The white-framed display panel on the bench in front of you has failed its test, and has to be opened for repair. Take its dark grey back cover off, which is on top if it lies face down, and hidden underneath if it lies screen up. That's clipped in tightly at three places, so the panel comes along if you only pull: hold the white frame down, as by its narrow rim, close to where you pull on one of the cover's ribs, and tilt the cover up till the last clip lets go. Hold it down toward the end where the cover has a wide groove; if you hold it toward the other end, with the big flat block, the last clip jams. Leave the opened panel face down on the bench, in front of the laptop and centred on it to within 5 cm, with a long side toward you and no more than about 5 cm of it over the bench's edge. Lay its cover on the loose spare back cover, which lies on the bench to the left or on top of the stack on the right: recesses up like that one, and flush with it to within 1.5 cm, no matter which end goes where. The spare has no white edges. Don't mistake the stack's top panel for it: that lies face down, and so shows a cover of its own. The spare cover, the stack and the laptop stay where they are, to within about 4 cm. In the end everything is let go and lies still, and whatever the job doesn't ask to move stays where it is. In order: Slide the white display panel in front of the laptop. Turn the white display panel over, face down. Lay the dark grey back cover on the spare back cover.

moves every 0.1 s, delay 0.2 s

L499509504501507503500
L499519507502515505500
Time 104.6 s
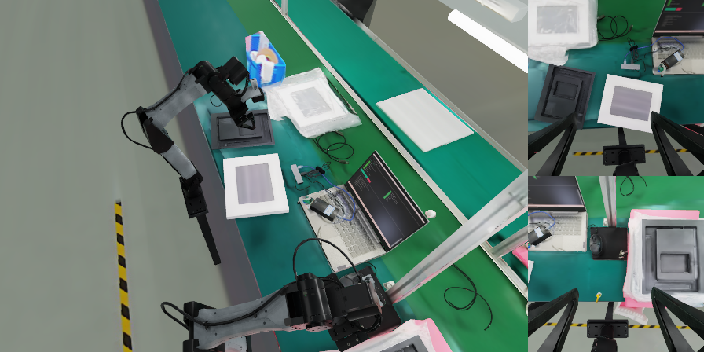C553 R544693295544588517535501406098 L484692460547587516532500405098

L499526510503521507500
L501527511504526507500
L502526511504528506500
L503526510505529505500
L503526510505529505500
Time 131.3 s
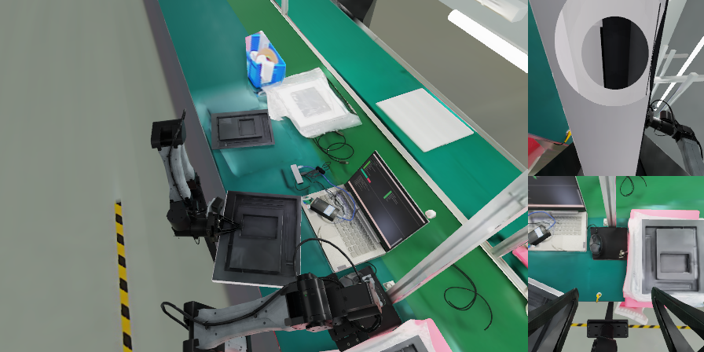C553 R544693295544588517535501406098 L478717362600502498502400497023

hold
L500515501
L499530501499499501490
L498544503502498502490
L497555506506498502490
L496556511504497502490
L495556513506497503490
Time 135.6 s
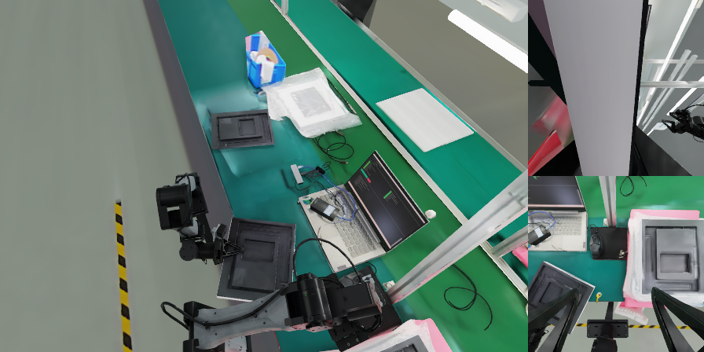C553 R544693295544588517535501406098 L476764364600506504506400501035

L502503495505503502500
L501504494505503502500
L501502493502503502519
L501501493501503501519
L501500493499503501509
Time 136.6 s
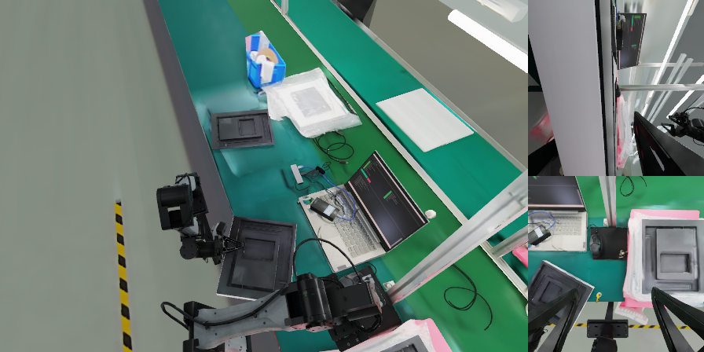C553 R544693295544588517535501406098 L476763365600505506505400498053

L500501497499502501515
hold
hold
hold
L485500495499507501500
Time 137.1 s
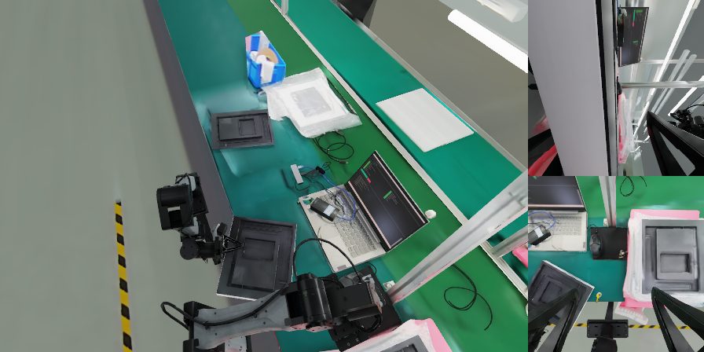C553 R544693295544588517535501406098 L476764364600506503506400498087

L471500490500515503500
L474499491499513503500
L471497489498516504500
L467497489497518504500
L462496489499523505500
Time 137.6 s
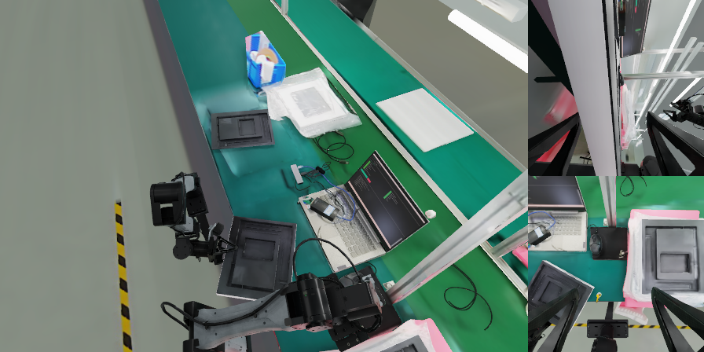C553 R544693295544588517535501406098 L469764361599509491509400496087

L463495490500524505500
L472490493506520505500
L478486496514517505500
L486480499517514504500
L489476500515513505500
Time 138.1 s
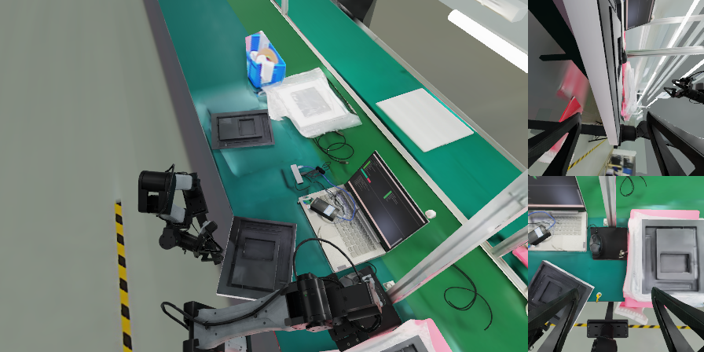C553 R544693295544588517535501406098 L457762359592518466513402483087

L491478502517513504500
L491478502518514504500
L493480503520514504500
L494479501520514504500
L499480497518514505500
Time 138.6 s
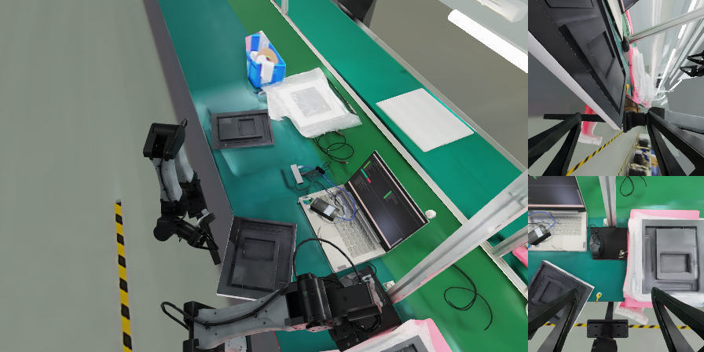C553 R544693295544588517535501406098 L454752362584535459514412455087

L504481496517513506500
L511489498518514508495
L515493499518515510495
R491505511497495498486 L516496498518516511494
R483510522493490495486 L515497497517518511500
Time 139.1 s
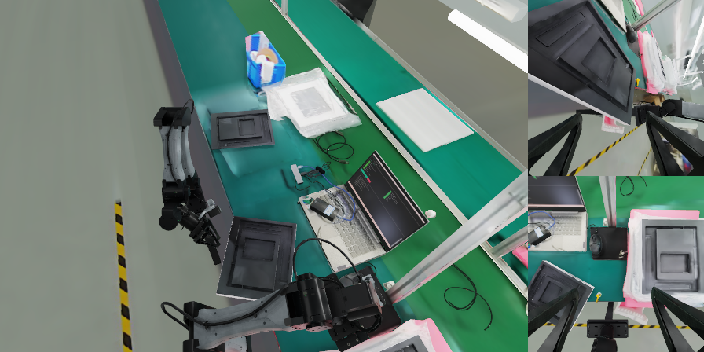C553 R544693295544588517535501406098 L459747366575553461517428433083

R481510522493490495493 L509497494513516509500
R479510520492491493484 L509496494512516508500
R479512521490491493485 L512495496513516508500
R481512518491493494493 L512496496511514507500
R483512517491494493485 L513497496512515507493
